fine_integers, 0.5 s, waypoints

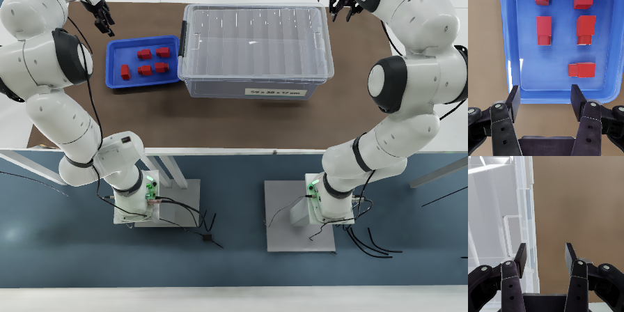R 562 -401 270, 2 -2 -100, -3 -100 2, 50. L 579 502 186, 1 -13 -99, -99 -14 1, 60. Camera -306 4 1070, 36 -1 -93, 1 -100 1
56206,-40082,27040,31247,-415,301,4953,57915,50206,18574,23030,-20005,1417,5956

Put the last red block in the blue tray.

55281,-40360,27056,31158,43,-107,5021,57900,50200,18582,23035,-20016,1388,5931
